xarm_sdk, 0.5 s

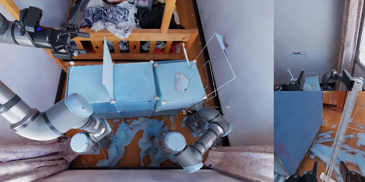R 361 -685 159, 76 29 -58, 35 -94 0, 44. L 324 123 1375, -4 -98 -19, -100 4 0, 75. Camera -31 -54 1786, 37 -1 -93, -2 -100 0
right.set_servo_cartesian([360.6, -685.0, 158.6, 179.8, -54.2, 20.9])
right.set_gripper_position(431)
left.set_servo_cartesian([324.4, 122.8, 1374.9, 179.4, -79.2, -91.7])
left.set_gripper_position(723)

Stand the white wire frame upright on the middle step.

right.set_servo_cartesian([361.5, -684.7, 157.7, 180.1, -53.8, 20.6])
right.set_gripper_position(1)
left.set_servo_cartesian([324.5, 122.8, 1374.9, 179.5, -79.2, -91.8])
left.set_gripper_position(724)
